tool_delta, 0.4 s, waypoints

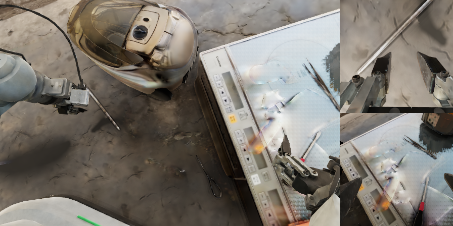R 222 481 58, 21 66 72, 96 0 -28, 101. L -322 785 223, 16 98 8, -8 9 -99, 33. Camera 864, -7 97 24, 100 7 0

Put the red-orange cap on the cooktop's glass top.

R500500500500500500501 L452476496505512458501
